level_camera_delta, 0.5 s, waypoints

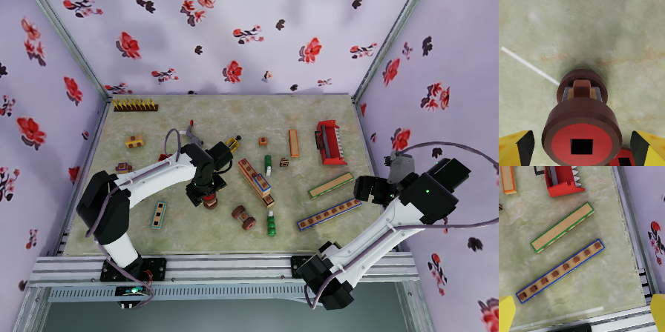R 361 632 279, 9 85 52, 99 0 -17, 93. L -121 832 345, 0 100 0, 78 0 63, 67. Camera 912, 2 88 48, 100 -2 0

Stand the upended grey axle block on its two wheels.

R500501500500500499500 L498469499495501499501
